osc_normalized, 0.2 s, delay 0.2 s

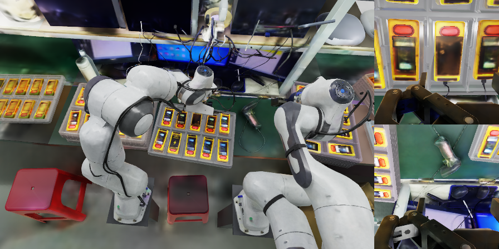R 346 -354 392, 45 1 -89, -2 100 0, 88. L 438 10 130, 2 3 -100, 7 100 3, 88. Camera -186 32 1152, 47 2 -88, 8 -100 2

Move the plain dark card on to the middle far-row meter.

[0.000, 0.000, 0.000, 0.000, 0.000, 0.000, -1.00, 0.002, -0.001, -0.004, 0.003, -0.003, 0.001, -0.99]
